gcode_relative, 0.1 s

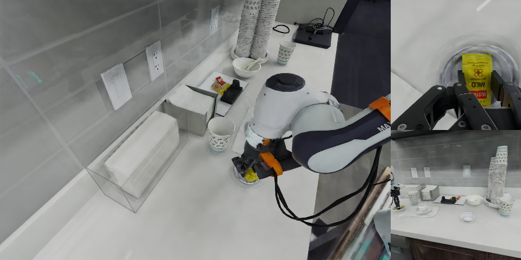R 405 248 16, 0 0 -100, 34 94 0, 36. Camera 261 600 574, 52 -44 -73, -63 -78 2

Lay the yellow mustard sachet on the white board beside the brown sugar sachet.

G91 G1 X1.1 Y-3.0 Z15.0 A0.0 B0.0 C0.0 S0.0
